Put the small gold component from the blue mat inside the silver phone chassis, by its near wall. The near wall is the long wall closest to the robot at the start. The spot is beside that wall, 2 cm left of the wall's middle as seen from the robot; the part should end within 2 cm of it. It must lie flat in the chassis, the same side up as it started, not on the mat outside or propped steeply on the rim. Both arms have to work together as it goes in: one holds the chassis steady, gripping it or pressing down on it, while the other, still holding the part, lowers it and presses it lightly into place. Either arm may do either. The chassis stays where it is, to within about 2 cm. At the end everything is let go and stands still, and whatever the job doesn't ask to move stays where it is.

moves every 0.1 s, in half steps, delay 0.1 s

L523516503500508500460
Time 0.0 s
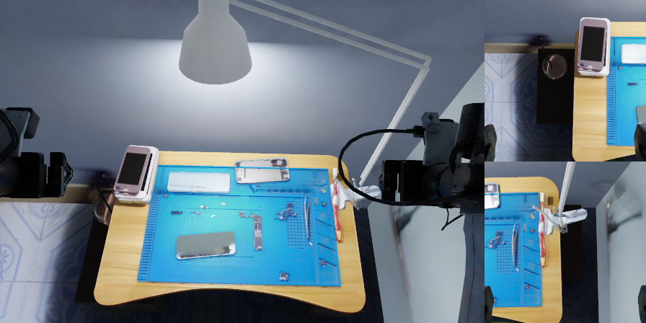C561 R574641323503589546600499496098 L416637325501588548600500499098

L545532505500518500460
L564548507500524500460
L568550508503526500460
L568546511506526500469
L544526510506516500488
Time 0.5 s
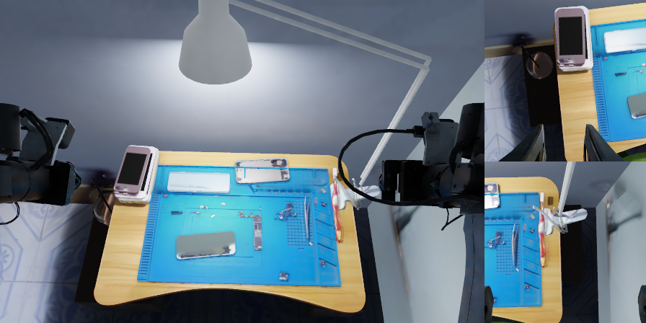C561 R574641323503589546600499496098 L426646326508589545599499484024

L544526512507516499500
L550532512507518499500
L567550509504524499500
L548534508504518499500
L547532512507516499500
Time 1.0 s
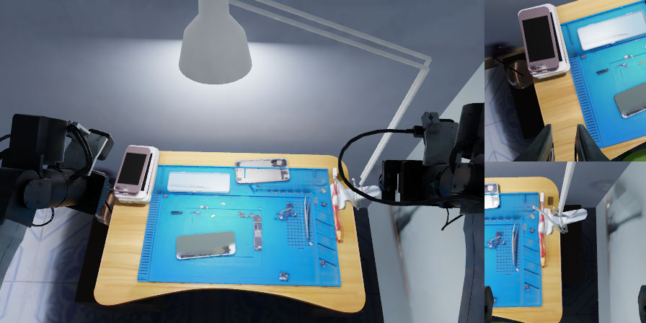C561 R574641323503589546600499496098 L438655327515589543595499468018

L551534514507518499500
L565550511504526499500
L548534508504518499500
L547538512504518499500
L552546515504522499500
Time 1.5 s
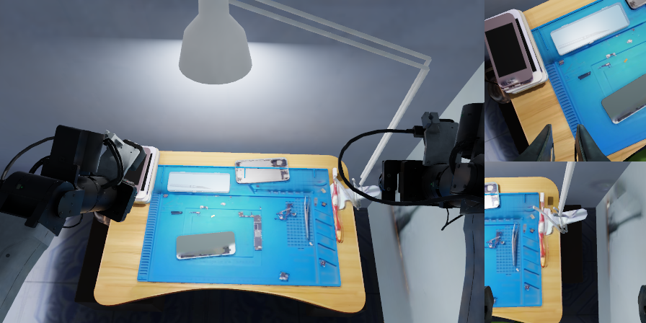C561 R574641323503589546600499496098 L447663328521588542590500457018

L564562512501528499500
L548548511501522499500
L551546511503524497500
L555546512504526496500
L567562509503532497500
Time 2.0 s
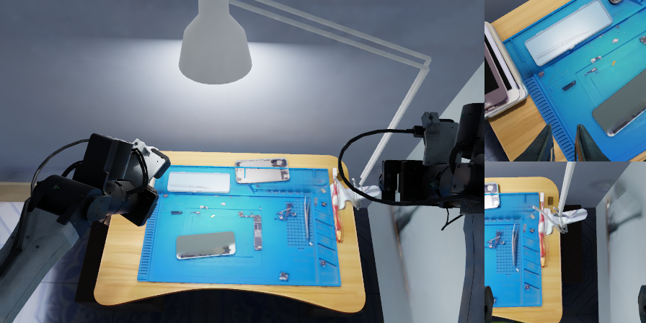C561 R574641323503589546600499496098 L457673330526588540583500445018

L550550507500524497500
L548548508503524497500
L552550510504526496500
L562566505503532497500
L548554502500526497500
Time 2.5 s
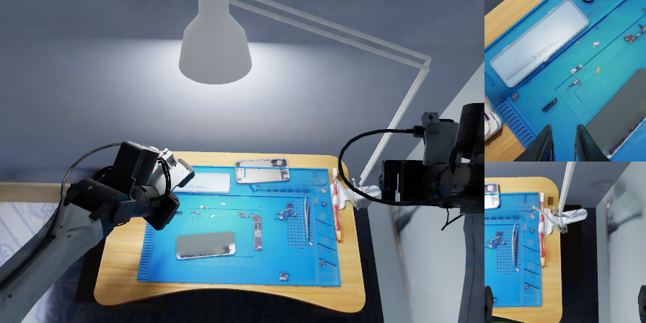C561 R574641323503589546600499496098 L466684331532588535574500433018

L545552505501526496500
L544548507504524496500
L547556504501526496500
L541556498500524497500
L531538500500520497500
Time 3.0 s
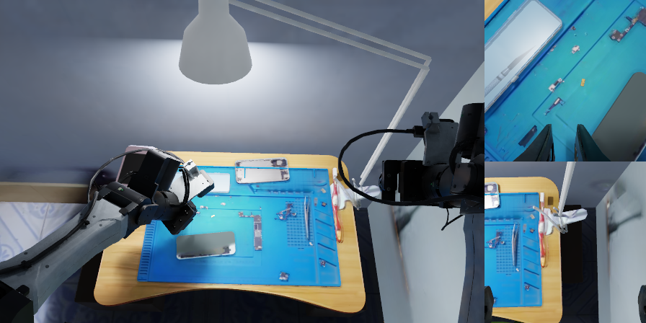C561 R574641323503589546600499496098 L474695332536588530564500423018

L525528500501518496500
L523526497501516496500
L520528494500514497500
L518530490497514497500
L517528491496512499500
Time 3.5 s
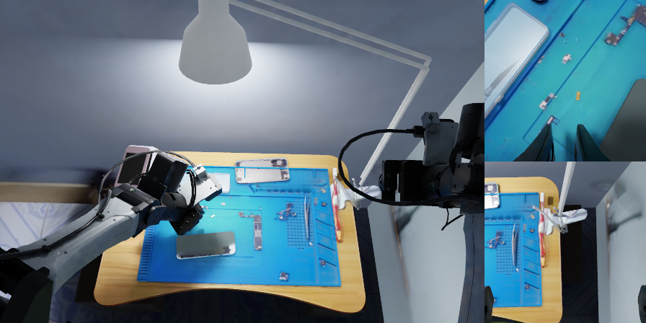C561 R574641323503589546600499496098 L477700333539587529558501418018

L514528491496512499500
L514526489496512499500
L514524489496510499500
L511520489496508499500
L507516487496508499500
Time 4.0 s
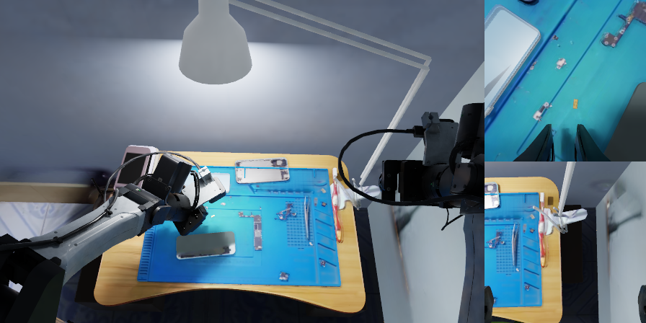C561 R574641323503589546600499496098 L479703334540587527554501416018

L506514486496506499500
L506514486496506499500
L503512486496504499500
L504512487496504499500
L503510489494504500500
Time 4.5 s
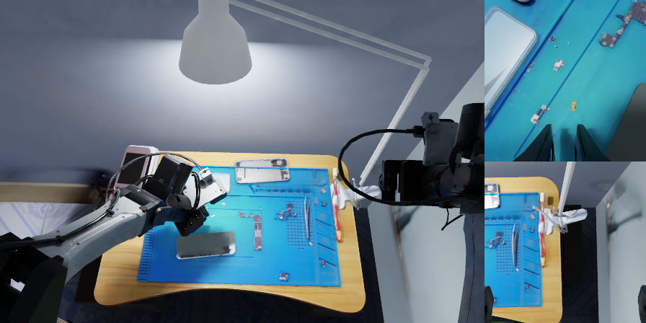C561 R574641323503589546600499496098 L480704333541587527553501415018

L503506491
L501504496
hold
hold
hold
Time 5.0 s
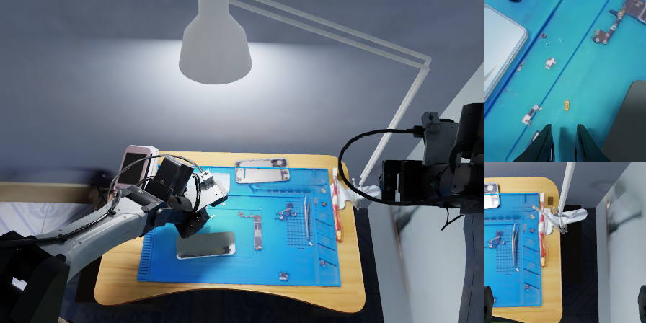C561 R574641323503589546600499496098 L480705332542587525552499414018

L507506504500504500500
L514510508501508499500
L520512511503508500500
L518500515506506497500
L519492521510506496500
L519492524510506496500
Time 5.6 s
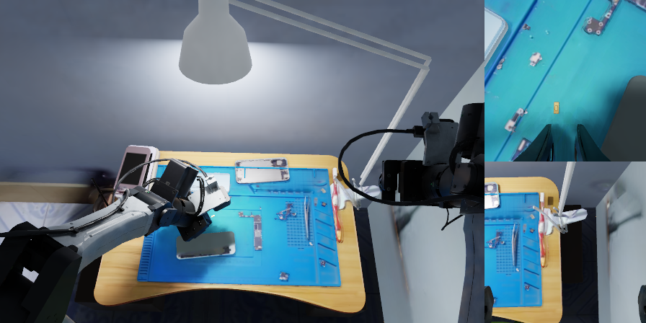C561 R574641323503589546600499496098 L481709331541589520548498412018

L519498524508506494500
L519502521507508496500
L517502520507508496500
L514494520508504494500
L513490518508502494500
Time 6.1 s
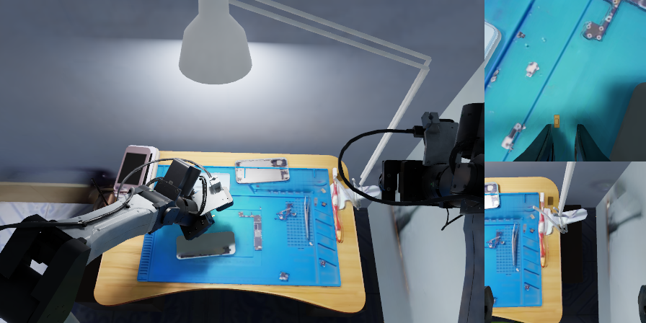C561 R574641323503589546600499496098 L483711332543588519545498411018

L510488515507502496500
L507490513506500497500
L507492513
L507490513
L506492511
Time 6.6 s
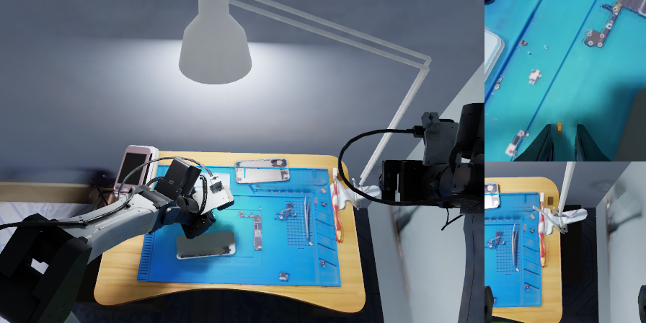C561 R574641323503589546600499496098 L484711333544588521544499410018

L506494508
L503496506
hold
hold
hold
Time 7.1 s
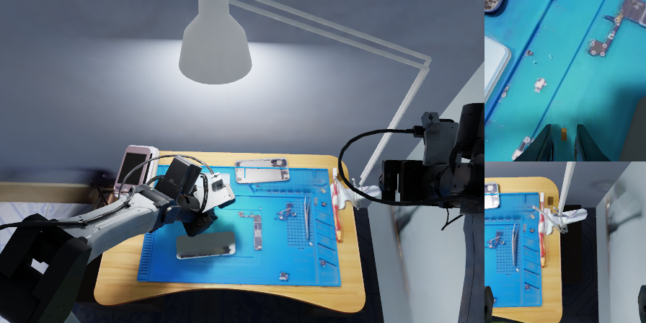C561 R574641323503589546600499496098 L485710334545587522544500410018

hold
L499506499
L497512497497500503500
L496514496
L496514496
L496510496497500503500
L496510496
L496512496496500501500
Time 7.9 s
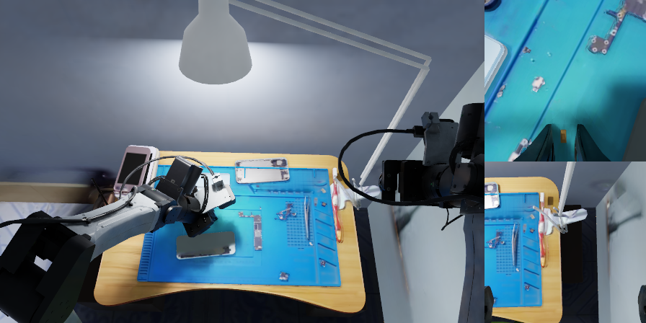C561 R574641323503589546600499496098 L485711334544587521544500410018

L494514494
L494516492494500503500
L493520490493500504500
L491522489492500506500
L500500500500500500500
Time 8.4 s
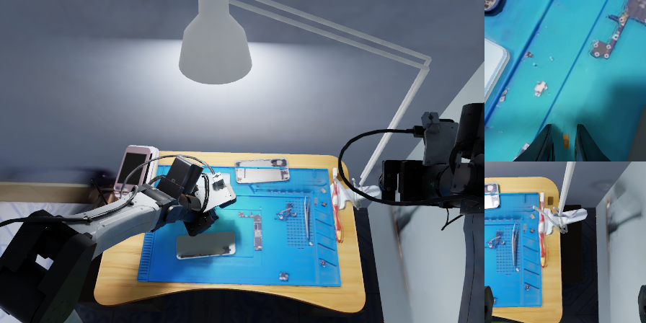C561 R574641323503589546600499496098 L485711335545587522544500410018

L500500500
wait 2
L497504497
L499508496
L499508496499500501495
L499508496499500501495
L496508496497500503493
L496506496497500503494
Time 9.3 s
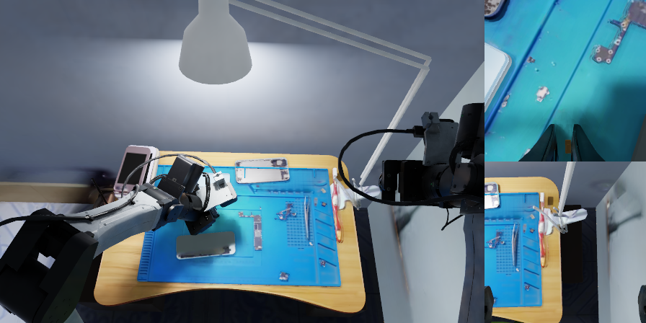C561 R574641323503589546600499496098 L486711336545586522543500410012

L496506496497500503495
L496508493497500503495
L496508493497500503495
L496506493
L494506494
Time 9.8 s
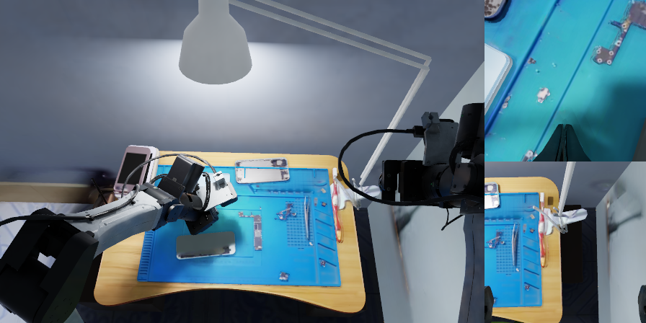C561 R574641323503589546600499496098 L486711336545586522543500410002

L496506493
L496506493497500503506
L496506493
L494506494
L494506494
L496506496
L496504496
L496504496
L496504496
L496504496
L496504496
L497504497
L496504496
R486520511500496503460 L500488500501500499500
R469538523503492506460 L501472504507500496500
R454556533503488508460 L504462507507496496500
R447556540507486510460 L507454510507490496500
R448548547513488513460 L513446515508486491500
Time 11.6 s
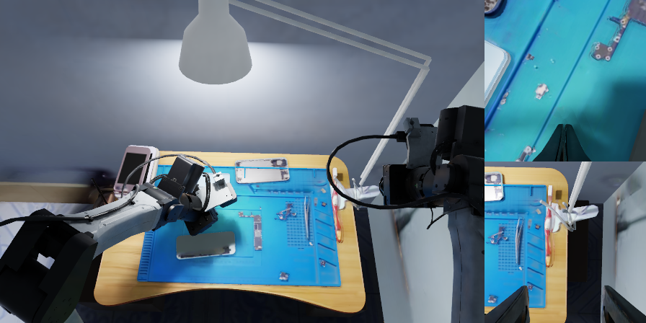C561 R569649325499590543600501501041 L485711335544587521544500410002

R447544551514488514470 L526438531511482489500
R445544553514488514485 L536432546514478486500
R444544554514488514500 L546426559518476484500
R444552554511488514500 L550430563520476483500
R444556557510488515500 L549440562517474483500
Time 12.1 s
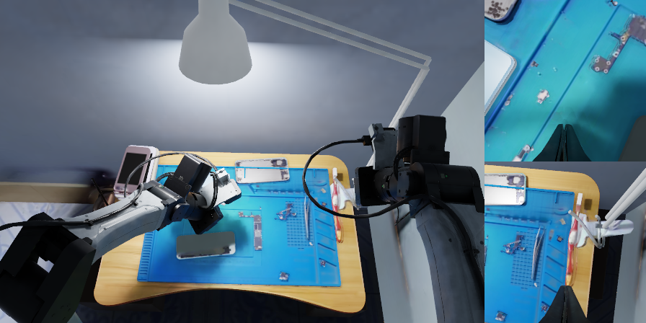C561 R559661332489588545599507511000 L488708336540588525552500414002

R445558558510488515500 L546452562514474483500
R445556558510486515500 L547460563514474483500
R444554557510486515500 L549462565514474483500
R444554557511486517500 L551458568517474483500
R444556557511486517500 L554456570518474481500
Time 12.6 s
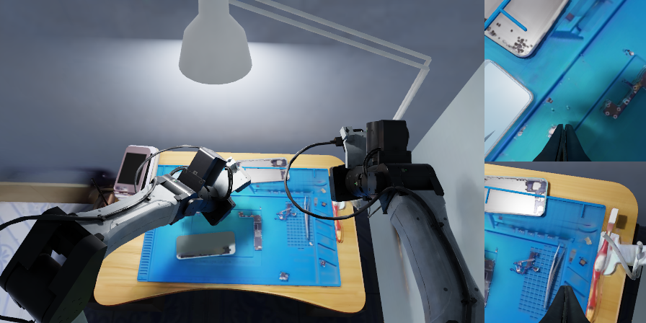C561 R550675340479587545597513520000 L493706342537588531562501422002

R442556558510486515500 L556456572520474480500
R442554558510486515500 L554458570520474480500
R442554558510484515500 L554460570518474481500
R442556556509484517500 L553460572518474481500
R444556554509484517500 L554460570518474479500
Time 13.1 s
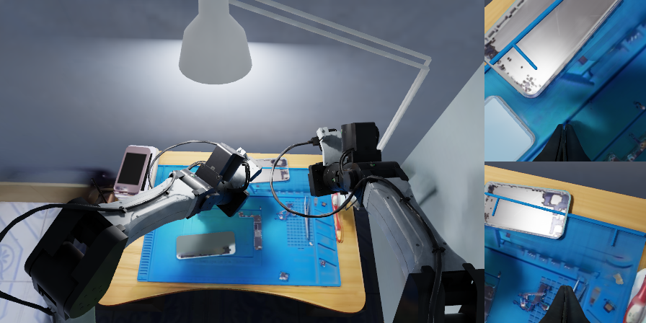C561 R541688350469584545594520529000 L500707348534586537572502430002

R444558554509484517500 L550466566518474479500
R448552550509486517500 L547468563517474480500
R454544544509486514500 L544468560518476481500
R459530538510488513500 L543464556518480481500
R466514531509490511500 L537460551518484481500
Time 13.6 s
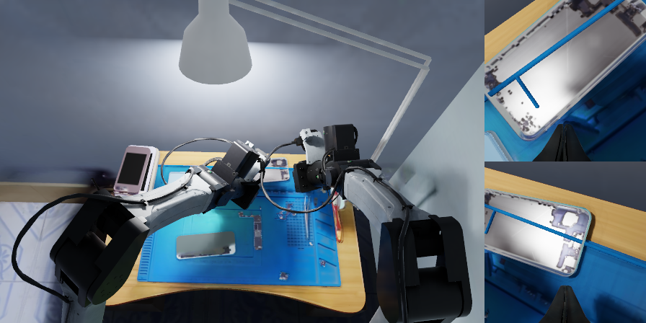C561 R533701358460581543590526536000 L505709354530585543580502440002

R471508530509490508500 L533462546518486481500
R473506530509490508500 L531462545518488481500
R475506528507490507500 L531464542515490482500
R475504526507492507500 L531464542515490482500
R476502524507492507500 L531464542517492483500
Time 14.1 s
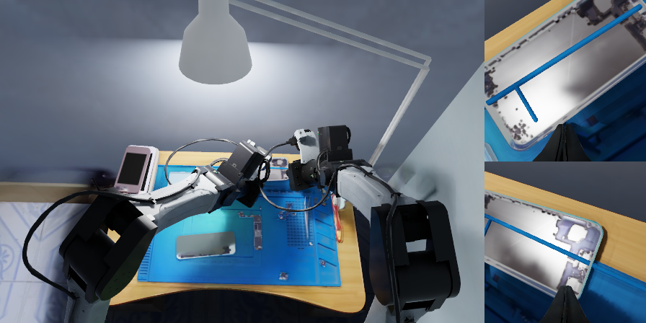C561 R530706361456579543588528539000 L507711356528585545583502445002

R475502523504492507500 L530464541517492483500
R478504523504492507500 L531464539517492483500
R479502521506492506500 L530464538517492483500
R480498514506492506500 L529464537517494483500
R483494511504494504500 L526464534514494483500
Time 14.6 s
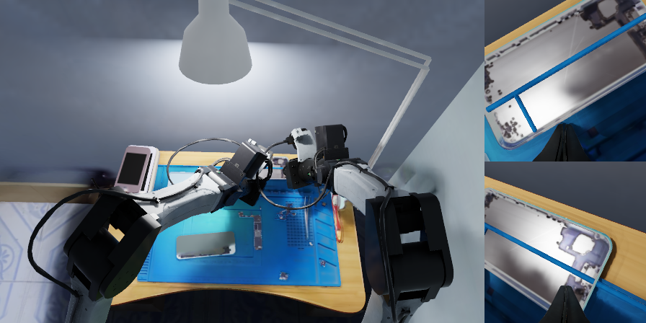C561 R529708363454578543587529541000 L508711357527584547585502447002

R485492510504494504500 L524466532514496483500
R485494510504494504500 L524464532514496483500
R486494511504494504500 L524466532514496486500
R489494509503496503500 L521466530513496487500
R493498504 L519472524511498489500
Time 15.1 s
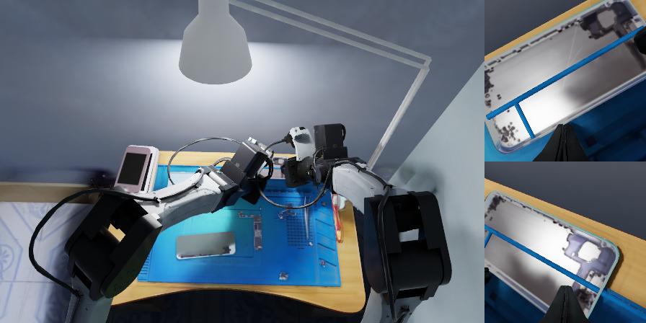C561 R527707365452576543585529543000 L509710359529582549585501448002

L511480517508498491500
L504490507
L500494503
hold
hold
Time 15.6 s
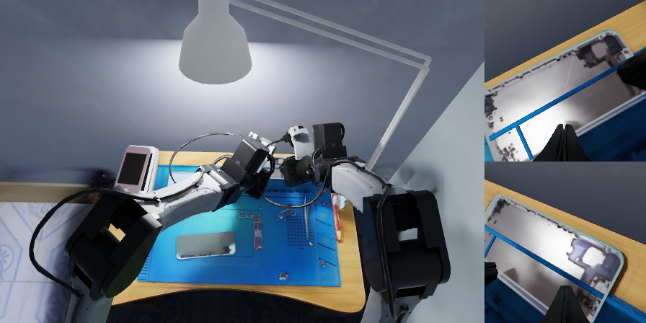C561 R527707365451576543585530544000 L511707362532578553586499449002

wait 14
R501506499 L500496503
R500512497497500500500 L499492507
R500512497 L500492506
R501516496494500500500 L503492511
R501514496 L503490520
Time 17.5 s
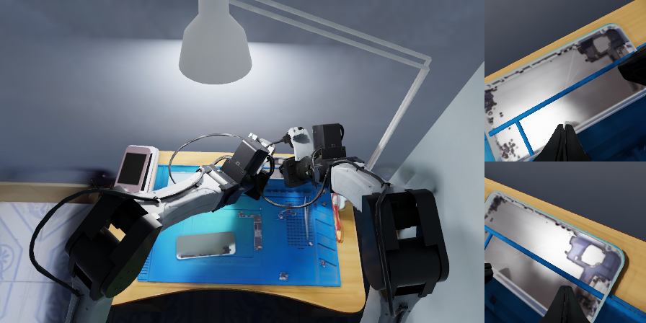C561 R527708365451577542585530543000 L511708361531579552586500449002

R501512496 L503490523
R501510496 L503492525
R501510496497500500500 L503502523
R501510496 L504506518
R501508496 L506508514
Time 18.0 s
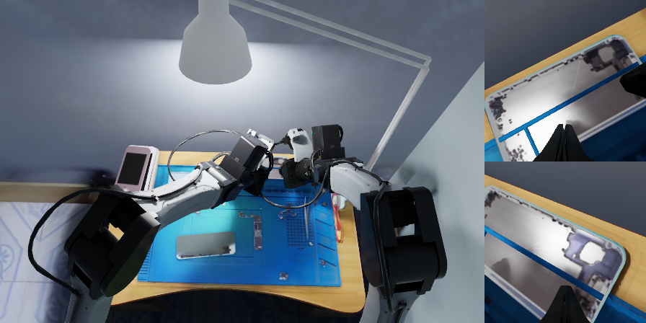C561 R527710364451577541585531543000 L510706363531578554587500450002

R501506496 L506510511
R501506496 L504512510
R501506496 L504514510
R501506496 L504514510
R501506496 L504512507
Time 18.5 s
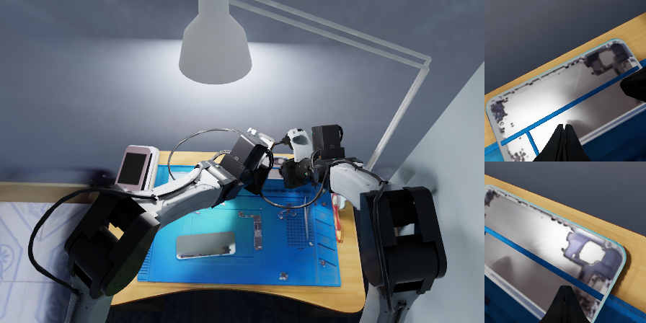C561 R527710364451577541585531543000 L510706364532578554586500450002

R501506496 L504510504
R501506496 L504504501
R501506496
R501506496
R501506496
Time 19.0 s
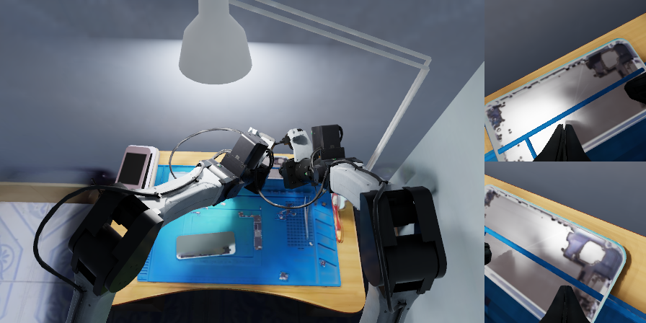C561 R527710365451577541585531543000 L511707365532578553586500449002

R501506496
R501506496
R501506496
R501506496
R501506496
R501506496
R501506496
R501506496
R501506496
R501506496
R501506496
R501506496
R501504496
R501504496 L499508499499500501500
R501504496 L499514499497500503500
R501504496 L499516499
R501504496 L497518497
R501504496 L497518494496500504500
R501504496 L496514496
R501504496 L496516496
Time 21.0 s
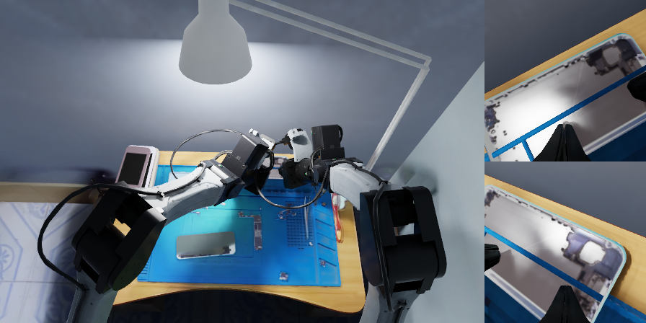C561 R527710365451577541585531543000 L511709365531579552586500449002

R501504496 L497516494
R501504499 L497512494
R503504497 L497512494
R501502499 L497512494
L497510494
L497512494
L497510494
L497510494
L497512494
L497510494
L497510494
L496510493
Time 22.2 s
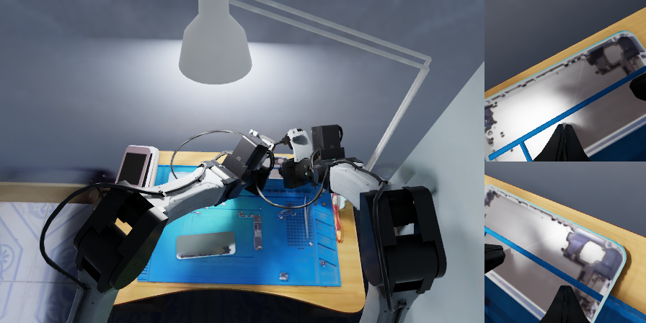C561 R527710365451577541585531543000 L511710365531579552586500449002

L494510494
L494510494
L494510494494500503500
L496510493494502503500
L496510493496502504500
L494510494
L494510494
L494508494
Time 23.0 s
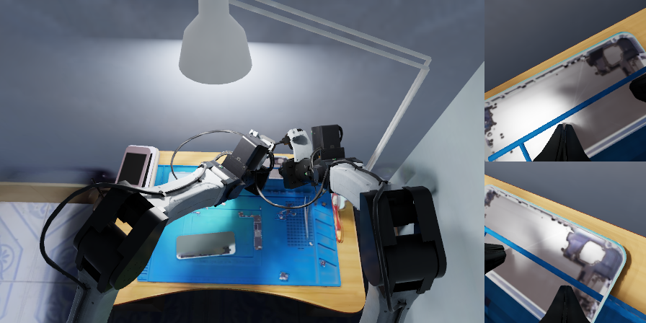C561 R527710365451577541585531543000 L511710365531579553586500449002

L496508496
L496508496
L496506496
L496506496
L496506496
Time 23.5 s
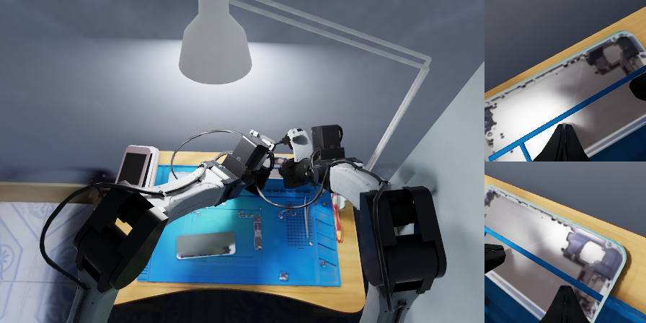C561 R527710365451577541585531543000 L511710365531579552586501448002

L497506497
L497506497497498500514
L497506497497498500512
L499504499499498501507
L494504500
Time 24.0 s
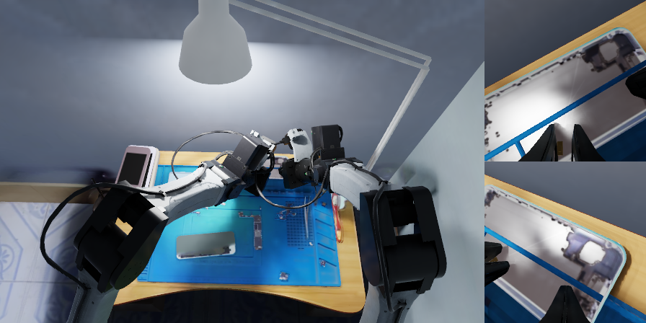C561 R527710365451577541585531543000 L511710364532580551585500448014

L494504500
L496504501
L497484503504498499500
L500462506507498496500
R500482503503500500500 L501442507510498493500
R499462507508500500500 L504420510513498490500
R499440510516500501500 L487390496513498490536
R500418514520500503500 L476360485514498489536
R503400494520500503540 L466350475517500486518
